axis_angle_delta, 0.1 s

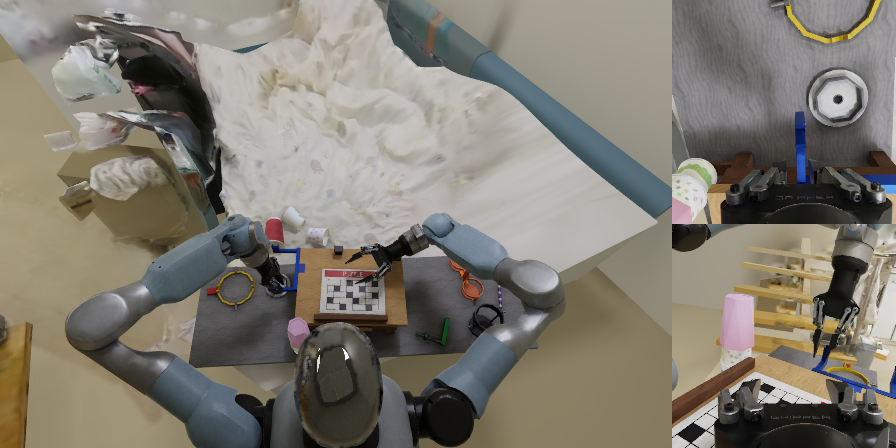R 420 -59 262, -32 92 -25, 92 36 14, 69. L 412 164 208, -6 -24 -97, 99 -9 -4, 23. Camera -92 0 1296, 56 -2 -83, -5 -100 -2

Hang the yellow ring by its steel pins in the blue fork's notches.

right position: 0.0 0.0 0.0; gripper: 6.9
left position: 0.5 1.1 3.6; rotation: -0.06 -0.75 0.66 0.5; gripper: 2.6
